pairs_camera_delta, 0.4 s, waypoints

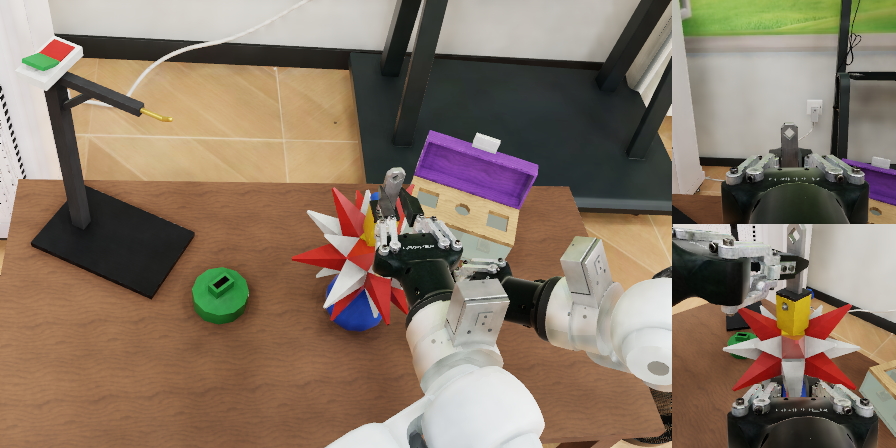R 95 66 877, -75 -13 65, 59 -60 55, 25. L 62 -36 799, -21 -69 70, 97 -5 23, 20. Camera 1130, 16 -60 -79

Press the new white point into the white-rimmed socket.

R: position x=-9 y=-5 z=+2 rotation rx=+0.0 ry=-0.1 rz=+0.0 grip=-5 | L: position x=-1 y=+4 z=+3 rotation rx=-0.7 ry=-0.2 rz=+0.1 grip=-20
